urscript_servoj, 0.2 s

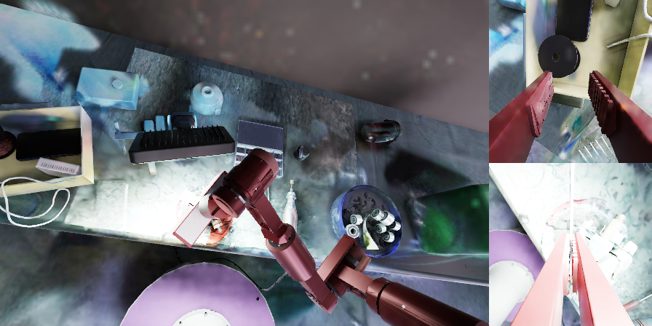R joints 150 -95 -121 -106 7 115 -4, 420 -61 118, 15 10 -98, 63 -78 2, 2. L joints 10 87 -86 -98 -19 121 73, 638 403 239, 24 -21 -95, -97 -8 -23, 31. Base. Head -20 72. Camera 327 -21 744, 28 -30 -91, -26 -94 22
servoj([2.6123, -1.6618, -2.1095, -1.8460, 0.1173, 2.0057, -0.0779]) # right
rq_move(251) # right
servoj([0.1719, 1.5206, -1.5074, -1.7082, -0.3373, 2.1169, 1.2738]) # left
rq_move(169) # left
set_base([0.000, 0.000, 0.0000])
set_head([-0.3492, 1.2488])

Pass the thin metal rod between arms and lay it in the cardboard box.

servoj([2.6428, -1.6796, -2.1839, -1.8043, 0.1302, 1.9734, -0.2418]) # right
rq_move(255) # right
rq_move(172) # left
set_base([0.000, 0.000, 0.0003])
set_head([-0.3480, 1.2477])
